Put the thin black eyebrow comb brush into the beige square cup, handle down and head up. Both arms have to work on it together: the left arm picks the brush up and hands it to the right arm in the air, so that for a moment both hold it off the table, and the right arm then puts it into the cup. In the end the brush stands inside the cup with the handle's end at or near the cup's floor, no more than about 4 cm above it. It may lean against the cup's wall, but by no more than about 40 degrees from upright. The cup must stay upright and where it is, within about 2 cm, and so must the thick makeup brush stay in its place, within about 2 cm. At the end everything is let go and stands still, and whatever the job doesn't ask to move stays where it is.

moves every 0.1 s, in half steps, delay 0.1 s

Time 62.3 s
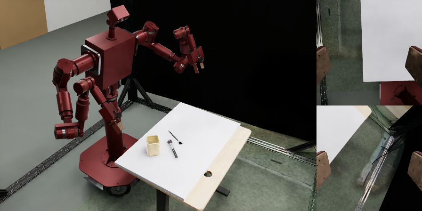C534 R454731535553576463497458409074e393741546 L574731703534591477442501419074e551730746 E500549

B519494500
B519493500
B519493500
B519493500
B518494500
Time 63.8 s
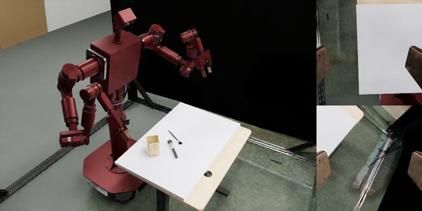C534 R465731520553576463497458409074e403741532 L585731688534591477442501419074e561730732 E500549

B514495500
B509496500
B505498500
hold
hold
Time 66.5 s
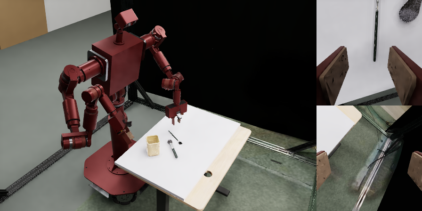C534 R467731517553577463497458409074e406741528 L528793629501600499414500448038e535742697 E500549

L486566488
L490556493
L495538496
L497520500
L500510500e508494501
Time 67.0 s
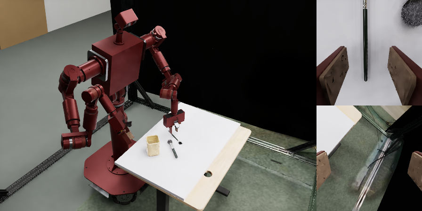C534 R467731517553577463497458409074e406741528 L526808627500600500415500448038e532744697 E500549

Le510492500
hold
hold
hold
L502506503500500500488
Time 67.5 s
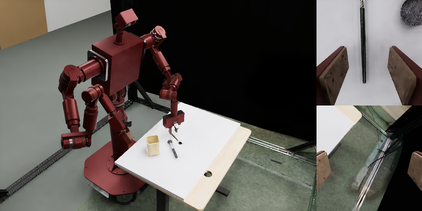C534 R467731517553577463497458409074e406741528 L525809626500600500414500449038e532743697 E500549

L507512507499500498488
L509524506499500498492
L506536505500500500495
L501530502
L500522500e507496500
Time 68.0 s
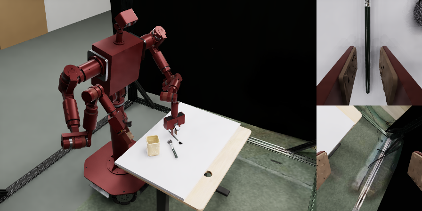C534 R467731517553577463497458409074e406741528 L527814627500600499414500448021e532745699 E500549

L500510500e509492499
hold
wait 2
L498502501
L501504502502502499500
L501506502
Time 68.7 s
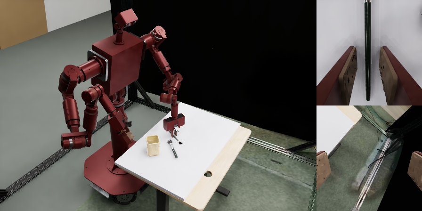C534 R467731517553577463497458409074e406741528 L527817628500600499414500449021e533744699 E500549

L498506501
L499504498
L500504500e510492500
L500504500e513492501
L503504500
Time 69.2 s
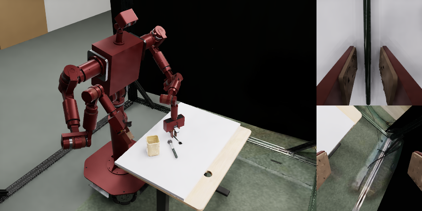C534 R467731517553577463497458409074e406741528 L526818628501600500414501449021e533744698 E500549

L500504500
L500504500
L500506500
L500500500
L500500500
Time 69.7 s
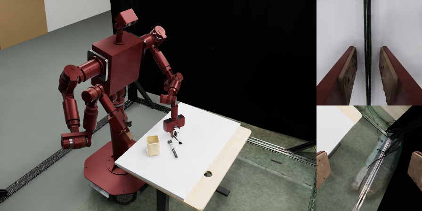C534 R468731517553576463497458409074e406741528 L527818627501600500414500450021e534743698 E500549

hold
hold
L500500500500500500480
L500500500500500500480
hold
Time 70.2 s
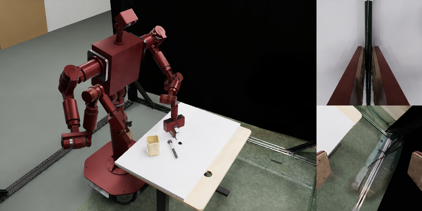C534 R468731517553576464497458409074e407741529 L527818627501600499414500450006e534743699 E500549

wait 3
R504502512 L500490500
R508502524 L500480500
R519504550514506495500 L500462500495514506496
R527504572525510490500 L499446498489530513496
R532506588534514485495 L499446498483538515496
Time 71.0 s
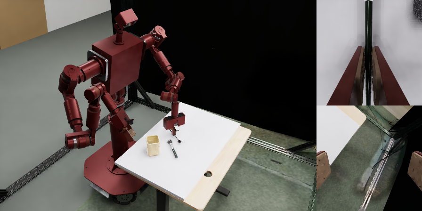C534 R470732525554577467493465407074e412742533 L526813627497600497410496457006e537742700 E500549

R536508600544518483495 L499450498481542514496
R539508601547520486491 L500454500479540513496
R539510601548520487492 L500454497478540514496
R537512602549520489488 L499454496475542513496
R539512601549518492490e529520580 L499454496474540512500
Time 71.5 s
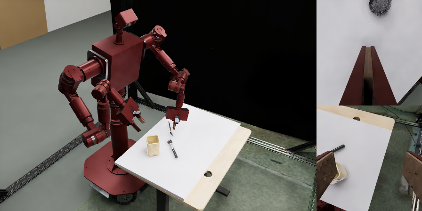C534 R480734551561579489473507404058e427747552 L526799627480597483402480498000e547740709 E500549

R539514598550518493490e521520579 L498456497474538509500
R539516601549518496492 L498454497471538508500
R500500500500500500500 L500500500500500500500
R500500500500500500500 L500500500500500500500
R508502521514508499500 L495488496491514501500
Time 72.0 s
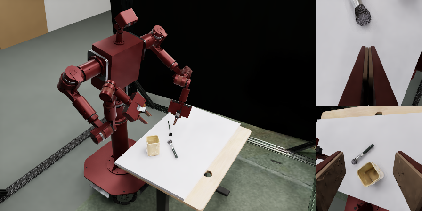C534 R486736567564577504463536414044e432751567 L526791627470592474406476524000e551739716 E500549

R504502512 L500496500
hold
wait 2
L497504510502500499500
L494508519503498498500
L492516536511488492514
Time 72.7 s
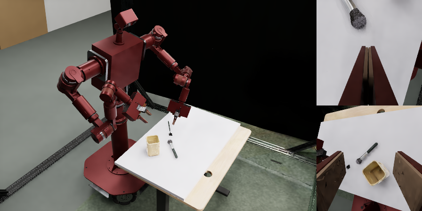C534 R487737570564577507461540417044e432751569 L525791627469591473407477528000e551740716 E500549

L489522550522482486509
L487530564527478480522
L486536572530472476520
L486542569528474474510
L486542559526476474506
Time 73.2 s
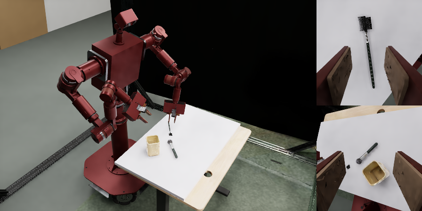C534 R487737569564577507461540417044e432751569 L523798643489599490401490502033e549743717 E500549

L489542545515484484500
L489542533507494492500
L496530518
L498518507
L500510503
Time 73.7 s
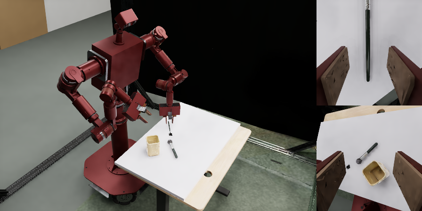C534 R487737569564577507461540417044e432751569 L520808652501600499400501492036e544747717 E500549

hold
hold
hold
L500508500501500502490
L501516502501500502490
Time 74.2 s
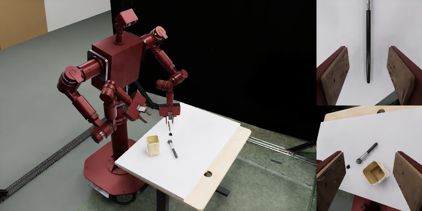C534 R487737569564577507461540417044e432751569 L520809652500600499400500492032e544747718 E500549

L501526502498500501492
L501536502498502501494
L500530503
L498520501
L500512500
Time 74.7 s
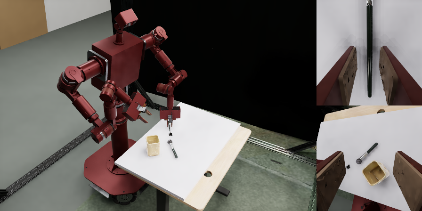C534 R487737569564577507461540417044e432751569 L520815652500600499400499492021e543749720 E500549

hold
hold
hold
L498502501502498499500
L498504501
hold
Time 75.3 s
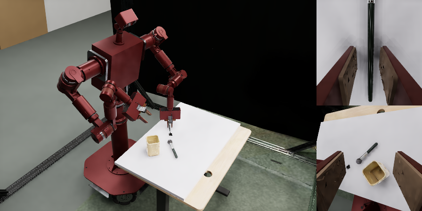C534 R487737569564577507461540417044e432751569 L520817652500600499400500492021e543749720 E500549

L500502500
L500504500
L500504500
L499504498
L500506500
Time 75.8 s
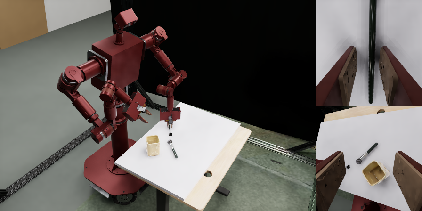C534 R487737569564577507461540417044e432751569 L521818653500600500400500491021e542749720 E500549

L498506501
L498504501
L500504500
L500500500
hold
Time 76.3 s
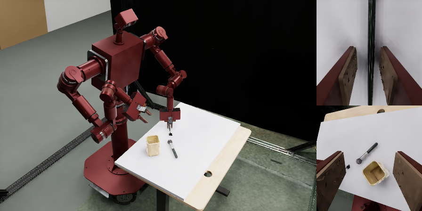C534 R487737570564577507461540417044e432751569 L520818652500600500400500491021e542750720 E500549

hold
hold
L500502500500500500480
L500500500500500500480
hold
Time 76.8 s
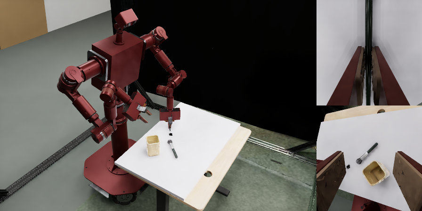C534 R487737570564577507461540417044e432751569 L520818652500600500400500491006e542749720 E500549

L500500500500500500496
L500500500500500500496
hold
R502500506 L500490500
R504500512 L500478500
R508500524504502499500 L498448497495510506496
R510500535510504500500 L498424494489520513496
R515504548517506500500e502504523 L502418489480530517496
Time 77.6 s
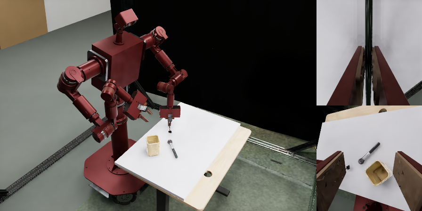C534 R488736573564576508460541418044e432751572 L519811652497600497400496497006e545748721 E500549

R521506559523508501500e497508530 L501418484475538520496
R527512567528510502500 L500420480473538520496
R530516572531510502500 L502422476470538520496
R532524571532510504500 L504424465467538516496
R533528562530510503500e475520533 L504428458466536515496
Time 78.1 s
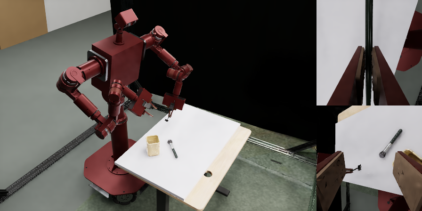C534 R496740591564573522452561437044e431755585 L520787646472593476410483540006e554741728 E500549

R532532554528508504500e471522514 L503436446465534516496e506494501
R528532542524508505500 L502446439465532513496e500500490
R526530536517506503500 L501458430464532511496
R524528530511502502500e477514499 L503472429463528510496
R518524521e483512480 L505484435470520507496
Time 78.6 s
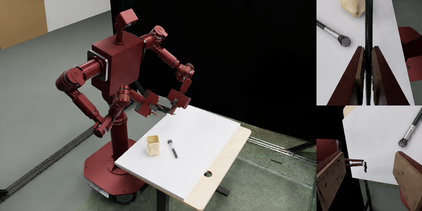C534 R504748603564570532447571453044e425759592 L521774629452577458429494570006e556739727 E500549

R514520512 L504492440479516505496
R509512509 L501496457488508504496
R504508505 L500498473
R502504503e495504476 L501500487
Re497502475
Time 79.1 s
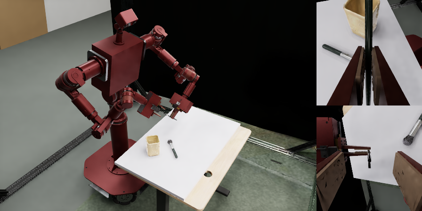C534 R506751605564570532447571454044e423760591 L521773619447571454434499575006e554739721 E500549

hold
hold
hold
R505506504
R510512510
R517522517500500500495
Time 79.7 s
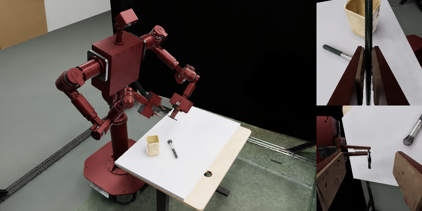C534 R507752605564570532447571453044e422761588 L521772619447571454434499575006e554739721 E500549

R525530524500500500495e490506490
R525530524500500500486e491506484
R524530520498500501487
R519526519500500500489
R516522515500500500492
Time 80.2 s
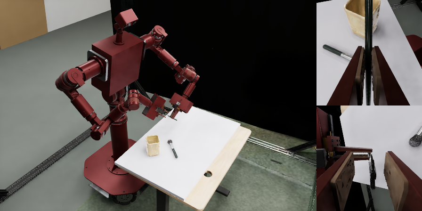C534 R513759611564570532447570453023e420762588 L521772619447571454434499576006e554739721 E500549

R510516510e498502484
R506510505e498502477
R504506499500500500481
R501502502500500500481
hold
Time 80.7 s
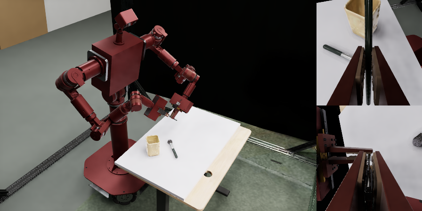C534 R515762613564570532446570453004e419763586 L521772619447571454434499575006e554739721 E500549

hold
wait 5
L500500500500500500526
L500500500500500500526
L500500500500502500510
hold
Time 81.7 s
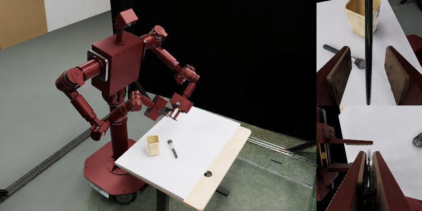C534 R515762613564570532446570453004e419763586 L521772619447571454435500576031e555738721 E500549

hold
hold
L506492508
L515480514
R492494493497498500497 L532462531
R486488488494496499497 L547448547
